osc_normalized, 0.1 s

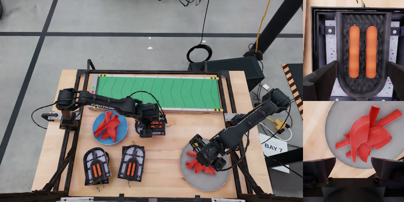R -173 -238 106, -15 19 -97, -73 -68 -2, 80. L -9 2 87, -3 -43 -90, -100 3 2, 59. Camera -299 3 1034, 41 1 -91, 1 -100 0

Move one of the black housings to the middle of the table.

[0.000, 0.000, 0.000, 0.000, 0.000, 0.000, -1.00, -0.003, -0.001, 0.001, -0.004, 0.001, -0.007, 0.56]
